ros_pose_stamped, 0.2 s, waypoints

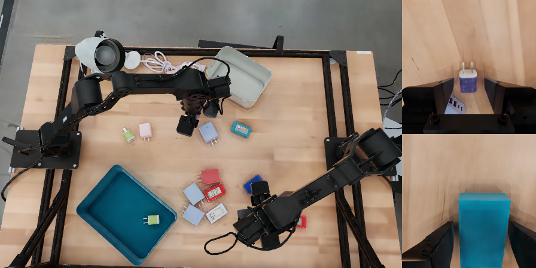R -196 -181 12, 0 0 -100, 99 16 0, 45. L 123 35 23, 1 -1 -100, 96 -29 1, 47. Camera -229 -3 999, 28 1 -96, 2 -100 -1
right_pose: {position: {x: -0.1959, y: -0.1811, z: 0.0123}, orientation: {x: -0.647, y: -0.763, z: 0.000, w: 0.003}}
right_gripper: {position: 0.0451}
left_pose: {position: {x: 0.1231, y: 0.0353, z: 0.0230}, orientation: {x: 0.804, y: 0.594, z: 0.001, w: 0.004}}
left_gripper: {position: 0.0470}

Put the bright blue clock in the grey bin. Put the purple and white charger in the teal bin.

right_pose: {position: {x: -0.1956, y: -0.1814, z: 0.0135}, orientation: {x: -0.647, y: -0.763, z: 0.000, w: 0.001}}
right_gripper: {position: 0.0341}
left_pose: {position: {x: 0.1225, y: 0.0359, z: 0.0184}, orientation: {x: 0.804, y: 0.594, z: 0.001, w: 0.004}}
left_gripper: {position: 0.0355}
